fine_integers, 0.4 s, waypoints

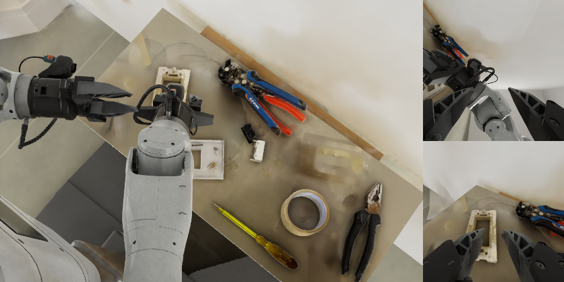R 380 102 57, 61 37 -70, 52 -85 0, 38. L 273 122 234, 59 -81 0, 0 0 100, 67. Camera 133 -180 1105, 20 16 -97, 63 -78 0
37957,10205,5702,-26176,-7317,-10932,3762,27284,12228,23380,15169,4945,4877,6695

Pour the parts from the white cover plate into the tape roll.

31716,7319,5559,-26325,-7231,-10794,3800,27277,12208,23405,15182,4945,4899,6754
